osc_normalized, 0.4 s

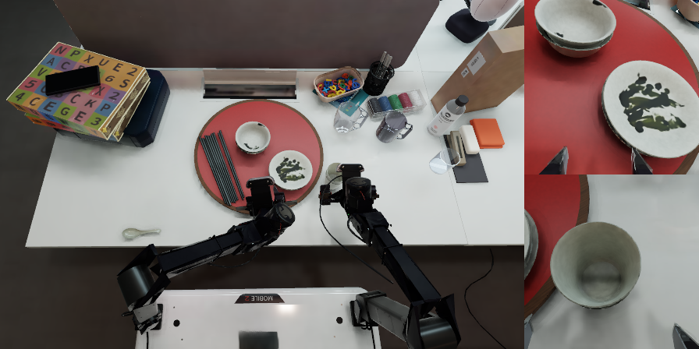R 354 -263 106, 69 -2 -72, -1 -100 1, 86. L 336 -33 134, 86 -8 -51, 4 -97 22, 37. Camera 3 1 1024, 39 -2 -92, -2 -100 1

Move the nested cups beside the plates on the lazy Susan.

[0.022, 0.005, -0.014, 0.000, 0.000, 0.000, -0.99, 0.000, 0.002, 0.002, 0.000, 0.006, 0.001, 0.19]
